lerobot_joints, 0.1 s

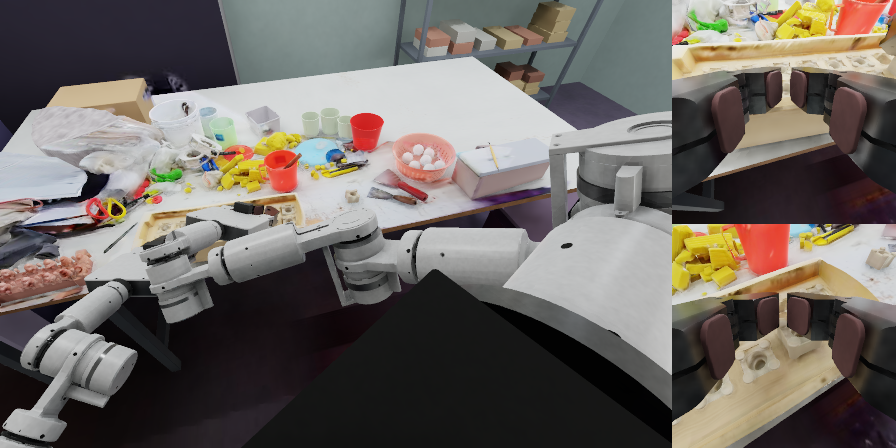R joints 152 -108 5 42 14 -103 -62, 695 -336 97, 46 -66 -59, -85 -52 -8, 15. L joints -115 -97 147 -74 2 35 -25, 750 -120 103, 63 -61 -47, -70 -72 1, 22. Torso joints 328. Base. Head -42 48. Camera 45 -42 785, 50 -45 -74, -67 -74 -1
{"right_j1.pos": 151.7, "right_j2.pos": -107.5, "right_j3.pos": 4.5, "right_j4.pos": 41.7, "right_j5.pos": 13.6, "right_j6.pos": -103.3, "right_j7.pos": -61.6, "right_grip.pos": 14, "left_j1.pos": -115.2, "left_j2.pos": -97.3, "left_j3.pos": 147.5, "left_j4.pos": -74.2, "left_j5.pos": 2.4, "left_j6.pos": 34.5, "left_j7.pos": -25.0, "left_grip.pos": 21, "t1.pos": 327.8, "forward.pos": 0.0, "left.pos": 0.0, "turn_left.pos": 0.0, "pan.pos": -42.2, "tilt.pos": 47.9}

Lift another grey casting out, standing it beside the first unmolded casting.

{"right_j1.pos": 151.9, "right_j2.pos": -107.5, "right_j3.pos": 4.7, "right_j4.pos": 42.1, "right_j5.pos": 13.6, "right_j6.pos": -103.6, "right_j7.pos": -61.7, "right_grip.pos": 14, "left_j1.pos": -115.2, "left_j2.pos": -97.3, "left_j3.pos": 147.5, "left_j4.pos": -74.2, "left_j5.pos": 2.4, "left_j6.pos": 34.5, "left_j7.pos": -25.0, "left_grip.pos": 21, "t1.pos": 327.8, "forward.pos": 0.0, "left.pos": 0.0, "turn_left.pos": 0.0, "pan.pos": -42.1, "tilt.pos": 47.9}
